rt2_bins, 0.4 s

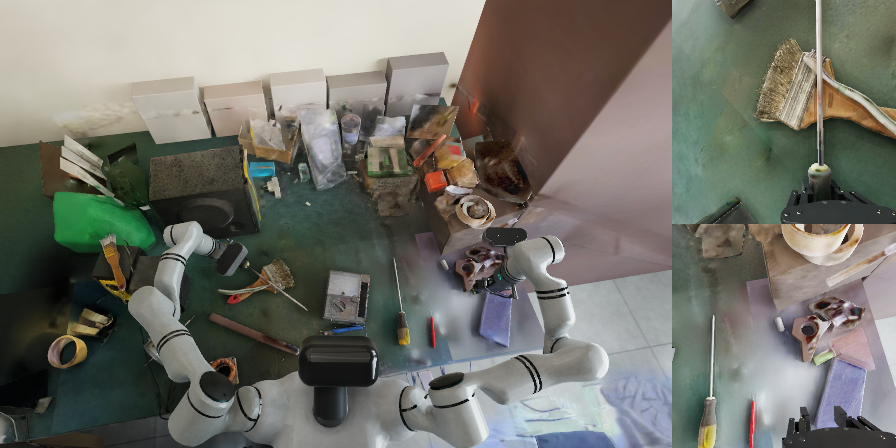R 315 -421 187, 13 0 -99, 0 -100 0, 35. L 474 292 27, 22 -27 -94, -75 56 -34, 25. Camera -98 2 1243, 51 -1 -86, 0 -100 1

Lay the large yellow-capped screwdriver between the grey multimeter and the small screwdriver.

0 128 128 128 128 128 128 112 121 121 154 128 128 128 255
